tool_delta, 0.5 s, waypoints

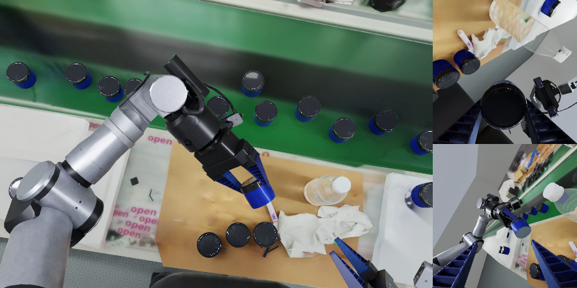R 221 739 -37, -59 4 80, 38 90 23, 86. L 82 829 83, 68 49 -55, 67 -71 19, 59. Camera 1023, 0 98 21, 100 0 0

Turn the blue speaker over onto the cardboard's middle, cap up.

R501500498500500500501 L503487519535510557485
